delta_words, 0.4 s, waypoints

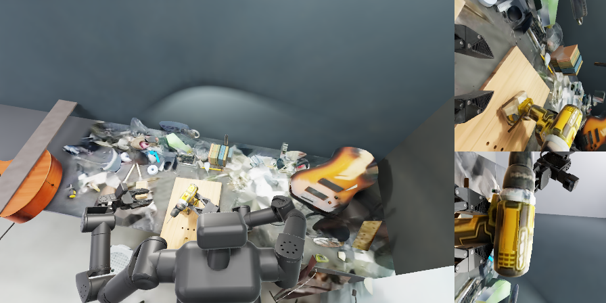R -173 1188 488, -86 -3 51, 51 -9 85, 42. L -385 1194 492, 69 58 42, 53 -1 -85, 54. Camera 1354, 2 83 55, 100 -3 0

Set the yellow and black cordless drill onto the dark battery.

R down 8 near 2 tipaway 0 close 42 L right 0 open 1
